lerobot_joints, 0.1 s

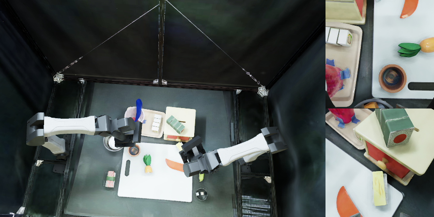R joints 10 82 55 -49 40 69, -9 -180 87, 56 38 -74, 56 -83 0, 64. L joints 18 88 68 -46 5 11, 54 139 108, -1 -42 -91, -100 3 0, 52. Camera -266 -26 1324, 38 -1 -93, 3 -100 2
{"right_j1.pos": 9.5, "right_j2.pos": 81.6, "right_j3.pos": 54.8, "right_j4.pos": -49.1, "right_j5.pos": 40.4, "right_j6.pos": 69.2, "right_grip.pos": 86, "left_j1.pos": 17.7, "left_j2.pos": 88.0, "left_j3.pos": 68.5, "left_j4.pos": -45.7, "left_j5.pos": 5.1, "left_j6.pos": 11.4, "left_grip.pos": 71}

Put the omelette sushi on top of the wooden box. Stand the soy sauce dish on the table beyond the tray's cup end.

{"right_j1.pos": 7.7, "right_j2.pos": 82.1, "right_j3.pos": 52.7, "right_j4.pos": -45.1, "right_j5.pos": 39.8, "right_j6.pos": 66.7, "right_grip.pos": 87, "left_j1.pos": 17.5, "left_j2.pos": 89.4, "left_j3.pos": 67.4, "left_j4.pos": -43.2, "left_j5.pos": 5.0, "left_j6.pos": 11.2, "left_grip.pos": 71}
